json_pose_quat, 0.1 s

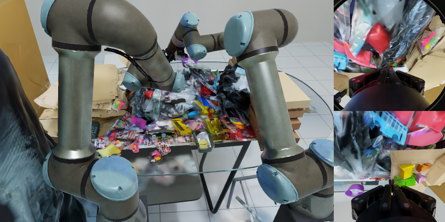R 783 64 148, 46 26 -85, -18 96 20, 3. L 650 214 109, 55 10 -83, -18 98 0, 1. Camera -465 227 784, 79 -10 -61, -13 -99 0
{"right": {"position": [0.783, 0.064, 0.148], "rotation": [0.250, -0.063, 0.959, 0.120], "gripper": 0.003}, "left": {"position": [0.650, 0.214, 0.109], "rotation": [0.290, -0.086, 0.953, 0.026], "gripper": 0.001}}

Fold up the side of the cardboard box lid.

{"right": {"rotation": [0.251, -0.064, 0.958, 0.119], "gripper": 0.000}, "left": {"position": [0.660, 0.217, 0.128], "rotation": [0.291, -0.086, 0.953, 0.025], "gripper": 0.000}}
